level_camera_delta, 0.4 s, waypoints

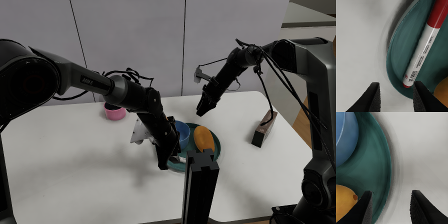R 119 485 646, -51 86 -10, 13 19 97, 33. L 23 483 425, 36 93 10, 14 -16 98, 27. Camera 563, 0 61 79, 100 0 0

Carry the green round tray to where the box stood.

R500500500500500500499 L507498485503500499505
